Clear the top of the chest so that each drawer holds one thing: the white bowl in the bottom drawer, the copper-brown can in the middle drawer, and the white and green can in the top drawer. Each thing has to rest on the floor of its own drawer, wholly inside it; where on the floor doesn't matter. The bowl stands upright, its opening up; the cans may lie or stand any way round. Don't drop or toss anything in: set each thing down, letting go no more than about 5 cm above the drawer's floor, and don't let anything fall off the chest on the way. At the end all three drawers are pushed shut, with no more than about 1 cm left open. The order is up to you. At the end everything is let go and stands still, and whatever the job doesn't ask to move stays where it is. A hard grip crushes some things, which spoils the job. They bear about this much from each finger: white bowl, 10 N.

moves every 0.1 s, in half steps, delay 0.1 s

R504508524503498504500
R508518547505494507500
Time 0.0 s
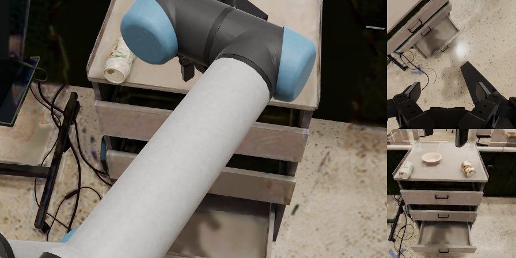C553 R510672398500600501564501423085

R515534589511490514492
R521548624513484520492
R528560656518482525486
R531568677521478529486
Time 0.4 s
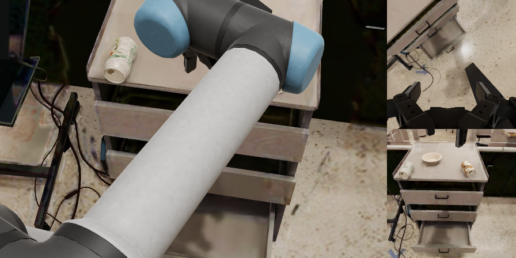C553 R512676409494600506567508426077

R533574689521478531487
R535578697521476531488
R535578699521476531487
R535580701523476531488
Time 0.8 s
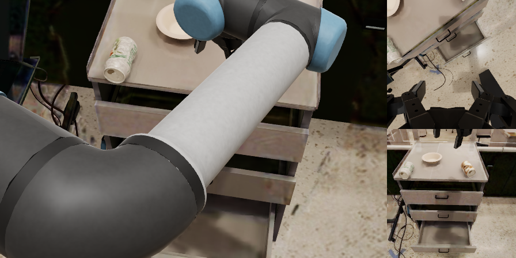C553 R516685433480597513572524434065

R535580701524476533488
R535580701524476533489
R535580701524476533488
R535580701524476533489
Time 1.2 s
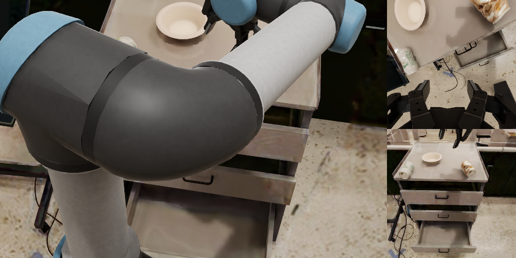C553 R520694457466592520574539445053

R535582701522476533488
R535584701522476533488
R531590698521476531488
R524596695521476531488
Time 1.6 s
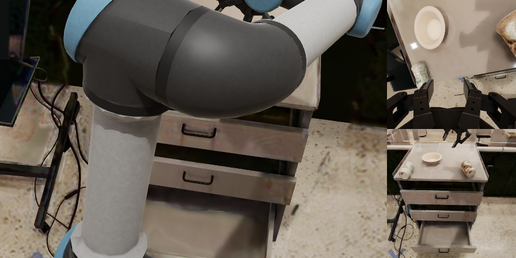C553 R525703481452584524572554457041

R513608686521478529490
R503620676519480527490
R489624644514484522494
R478624613511488516495
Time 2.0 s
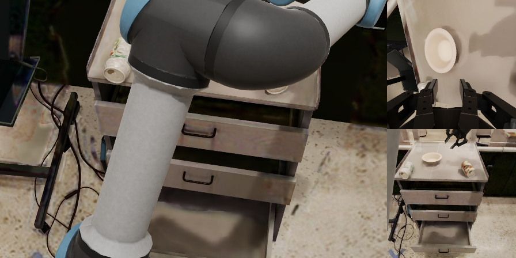C553 R527715504440576526569565469032

R478594573506492511500
R483566543503494508500
R487538522
R493522509
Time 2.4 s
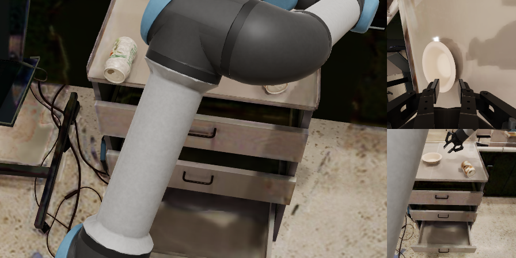C553 R525726512436572526567569473030

R494512503
R496508501
R496506499
R498504498
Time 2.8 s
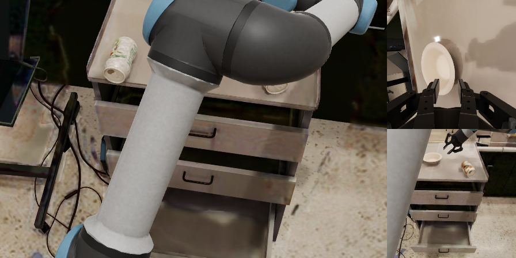C553 R524727513436572526567570473030

hold
hold
hold
R486520502500502500492
R474542504500502500492
